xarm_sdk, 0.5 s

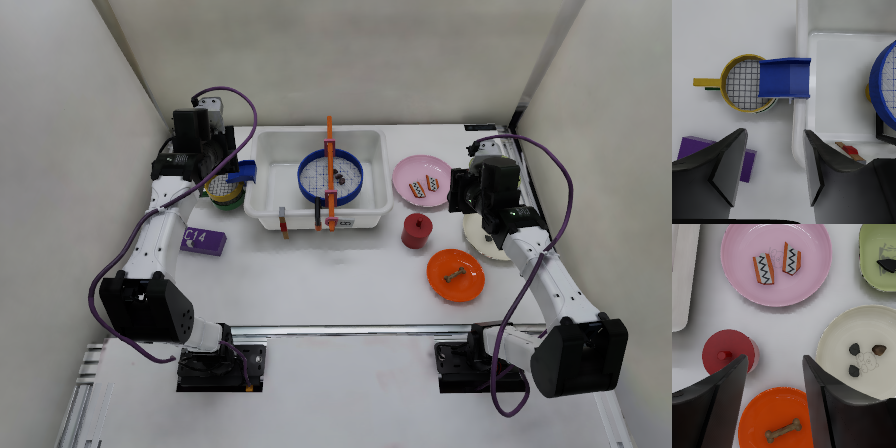R 340 -269 207, 83 7 -56, 10 -100 1, 45. L 399 296 270, 79 2 -61, 4 -100 2, 46. Camera -201 36 959, 52 0 -85, -1 -100 0
right.set_servo_cartesian([339.6, -268.7, 207.4, 178.7, -56.2, 6.7])
right.set_gripper_position(438)
left.set_servo_cartesian([398.8, 295.9, 270.2, 177.7, -52.6, 4.4])
left.set_gripper_position(449)

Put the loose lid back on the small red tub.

finish()
